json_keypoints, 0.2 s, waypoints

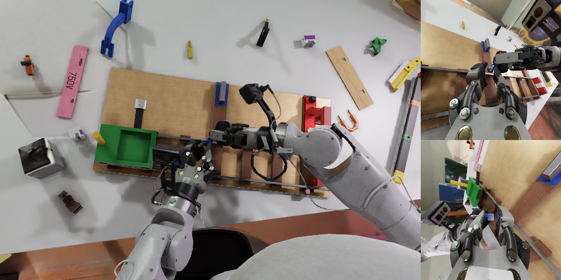R 358 72 90, 23 84 -49, 37 -55 -75, 23. L 329 94 82, 89 -39 -22, -24 -83 50, 12. Camera 155 195 868, 23 -14 -96, -3 -99 14
{"right": {"points": [329.9, -29.0, 149.4, 349.8, 83.4, 106.5, 365.8, 59.7, 73.8]}, "left": {"points": [221.5, 140.7, 108.1, 325.0, 80.5, 90.0, 332.8, 107.3, 74.0]}}

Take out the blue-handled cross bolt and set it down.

{"right": {"points": [329.7, -29.0, 149.2, 353.9, 77.0, 97.4, 361.3, 66.1, 82.4]}, "left": {"points": [221.7, 140.0, 108.5, 326.8, 85.3, 87.2, 331.6, 102.0, 77.3]}}
